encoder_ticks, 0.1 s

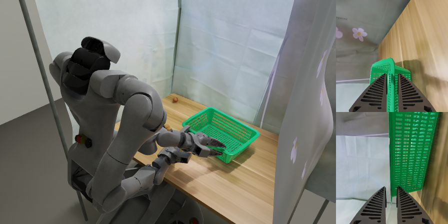R joints -115 6 -11 -105 76 -1 30, 423 -69 103, 98 19 4, 4 0 -100, 29. L joints 68 -3 76 -100 91 53 -40, 400 -282 109, 75 -44 -49, -51 7 -86, 28. Camera -465 -681 951, 63 53 -56, 64 -77 0
743,2121,1927,849,2910,2035,2392,29,2822,2009,2918,906,3085,2649,1592,28

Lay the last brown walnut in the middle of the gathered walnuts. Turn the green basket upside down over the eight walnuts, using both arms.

751,2108,1913,858,2920,2053,2398,24,2817,2007,2915,909,3083,2648,1583,23
